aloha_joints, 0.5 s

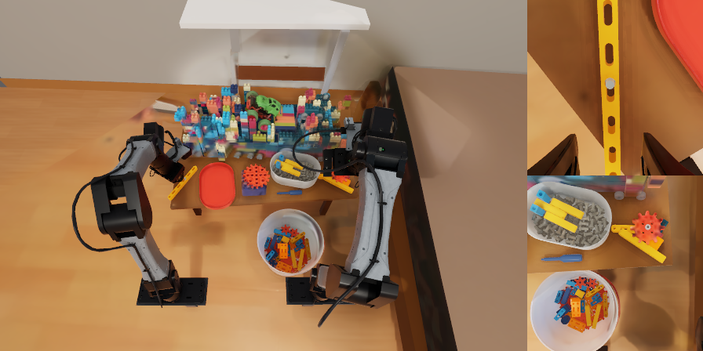R joints -12 77 98 -84 -6 -12, 274 -272 609, 47 0 -88, 1 -100 1, 98. L joints 8 108 79 -53 7 39, 381 260 368, 16 -11 -98, -52 -85 1, 38. Camera -122 -49 1233, 50 -1 -86, -1 -100 0
[0.141, 1.890, 1.387, -0.921, 0.128, 0.675, 0.39, -0.213, 1.338, 1.711, -1.461, -0.103, -0.206, 1.00]

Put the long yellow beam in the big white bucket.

[0.125, 1.950, 1.312, -0.785, 0.123, 0.658, 0.39, -0.213, 1.338, 1.711, -1.461, -0.103, -0.206, 1.00]
